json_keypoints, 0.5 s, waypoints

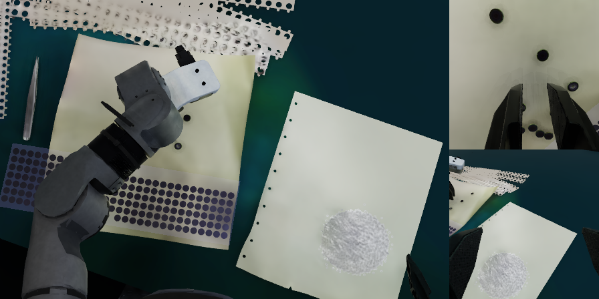R 166 -275 175, 88 40 -26, 40 -92 -6, 82. L 342 82 27, 6 -11 -99, -84 -54 0, 20. Camera 103 -18 960, 21 2 -98, 8 -100 0
{"right": {"points": [60.9, -322.4, 206.6, 146.1, -227.9, 178.1, 186.6, -321.5, 171.7]}, "left": {"points": [334.6, 94.4, 146.1, 325.8, 71.0, 27.1, 359.0, 92.5, 27.0]}}

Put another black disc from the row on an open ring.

{"right": {"points": [60.8, -322.4, 206.7, 146.0, -227.8, 178.2, 186.5, -321.4, 171.9]}, "left": {"points": [275.3, 182.4, 145.5, 258.8, 164.4, 26.3, 297.3, 176.2, 26.0]}}
